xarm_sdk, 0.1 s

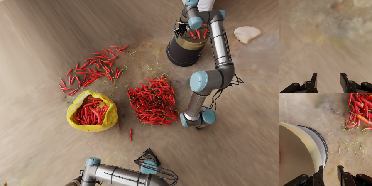R 636 -518 369, 0 0 -100, 24 97 0, 31. L 220 689 217, 0 0 -100, -76 65 0, 49. Camera 200 232 1328, 24 -19 -95, -61 -79 0
right.set_servo_cartesian([636.4, -518.0, 369.2, 179.8, 0.0, 166.3])
right.set_gripper_position(305)
left.set_servo_cartesian([219.9, 689.1, 216.8, -179.9, 0.2, -130.3])
left.set_gripper_position(479)

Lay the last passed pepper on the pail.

right.set_servo_cartesian([662.3, -407.9, 334.6, 180.2, 0.1, 162.7])
right.set_gripper_position(308)
left.set_servo_cartesian([219.8, 689.2, 216.8, -179.9, 0.2, -130.3])
left.set_gripper_position(481)
